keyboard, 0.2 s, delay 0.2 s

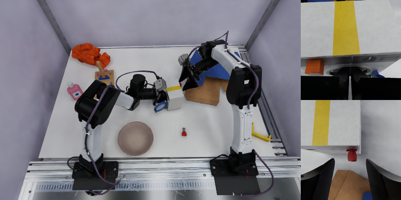R 149 756 533, -81 54 -24, -22 12 97, 55. L 77 795 477, 96 23 14, 14 0 -99, 0. Camera 855, -2 86 50, 100 2 0

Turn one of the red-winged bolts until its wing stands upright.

R> x1
